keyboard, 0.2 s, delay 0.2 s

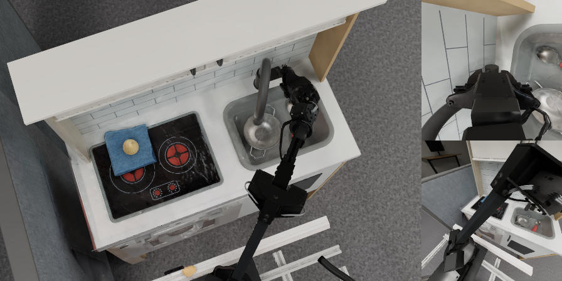R 172 1196 498, -25 70 67, 28 71 -64, 30. Camera 1325, 0 96 28, 100 0 0

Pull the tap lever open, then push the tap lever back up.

> a3 i2 x9
